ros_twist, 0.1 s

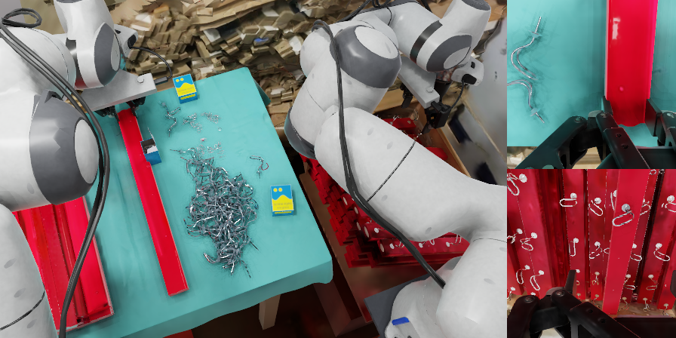R 449 -554 -93, -15 17 -97, 99 6 -14, 88. L 640 119 17, -9 -1 -100, 1 100 -1, 35. Camera -55 69 987, 43 -16 -89, -35 -94 0

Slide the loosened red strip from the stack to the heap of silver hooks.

right_twist: {linear: {x: 0.000, y: 0.000, z: 0.000}, angular: {x: 0.00, y: 0.00, z: 0.00}}
right_gripper: {position: 0.088}
left_twist: {linear: {x: 0.004, y: -0.005, z: -0.017}, angular: {x: 0.00, y: 0.00, z: 0.00}}
left_gripper: {position: 0.000}
